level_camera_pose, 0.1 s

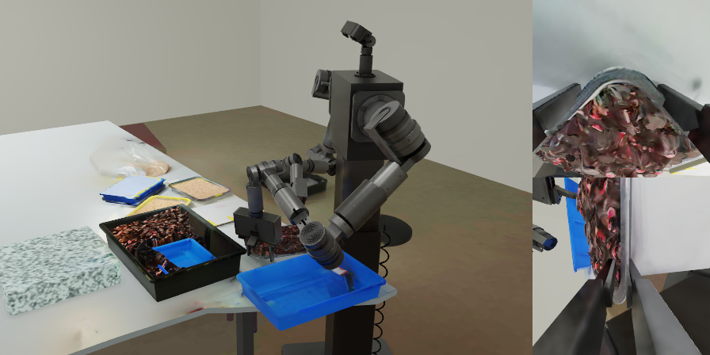R 115 831 1778, -1 55 -83, -17 82 55, 8. L -19 848 1582, 7 99 14, -87 0 49, 79. Camera 863, 0 34 94, 100 0 0
R529708695499555417483582555008 L495712645507599514413500549079

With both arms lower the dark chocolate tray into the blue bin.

R529708695499556417484581556000 L496712646508599514413500549074
